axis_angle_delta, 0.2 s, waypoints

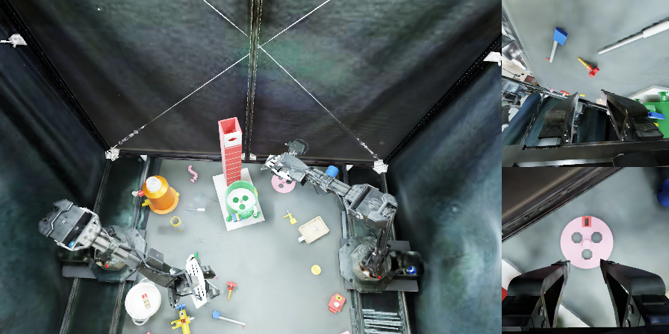R 319 -151 100, 22 -12 -97, -49 -87 0, 34. L -104 74 103, 1 -59 -81, 89 37 -26, 43. Camera -207 7 1226, 44 -2 -90, 4 -100 4

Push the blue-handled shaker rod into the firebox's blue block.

right position: 0.9 -0.9 0.4; rotation: -0.01 -0.36 -0.93 1.7; gripper: 3.4
left position: -2.4 1.4 -2.1; rotation: 0.24 -0.41 -0.88 11.0; gripper: 4.3
